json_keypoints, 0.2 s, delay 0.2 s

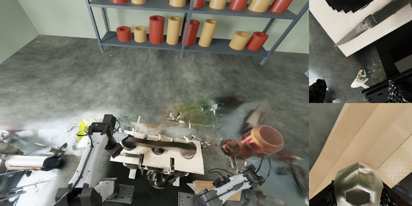R 140 -505 -385, -2 3 -100, -79 -61 0, 42. L 180 253 151, -1 0 -100, -56 -83 0, 67. Camera -41 27 889, 62 4 -79, 10 -99 3
{"right": {"points": [142.5, -508.3, -265.1, 164.9, -485.8, -385.0, 115.7, -524.0, -385.1]}, "left": {"points": [181.7, 252.5, 271.0, 156.2, 216.5, 151.2, 204.8, 288.9, 150.8]}}

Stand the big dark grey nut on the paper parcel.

{"right": {"points": [141.4, -516.0, -293.3, 156.3, -503.9, -413.4, 124.2, -528.0, -413.1]}, "left": {"points": [181.4, 252.4, 271.0, 155.7, 216.1, 151.2, 204.8, 289.1, 150.8]}}
